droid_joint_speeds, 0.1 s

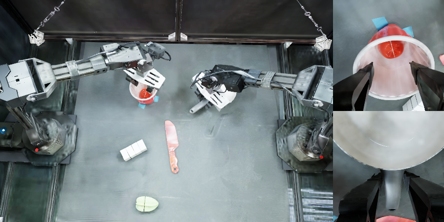R joints -27 16 19 7 54 111, 148 -106 28, -8 4 -100, -77 -63 3, 26. L joints 28 12 8 0 70 -35, 176 120 101, 0 1 -100, -48 -88 -1, 48. Camera -197 14 1028, 30 2 -95, 3 -100 -1

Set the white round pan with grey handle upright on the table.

[0.22, -0.39, 0.14, 0.02, 0.22, 0.03, 0.71, -0.12, -0.28, -0.37, 0.01, 0.57, 0.00, 0.28]
